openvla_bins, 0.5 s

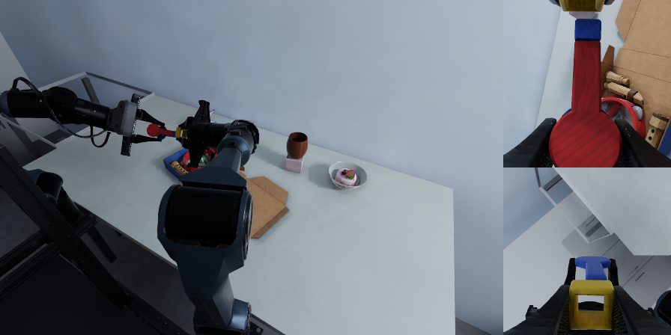R -179 -89 665, -72 -13 69, -18 98 -1, 26. L -265 -101 714, 76 16 63, -19 98 -1, 39. Camera 657, 0 -74 -67

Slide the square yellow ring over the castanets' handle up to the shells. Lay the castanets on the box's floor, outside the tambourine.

126 130 131 131 124 128 34 128 128 128 128 128 128 67
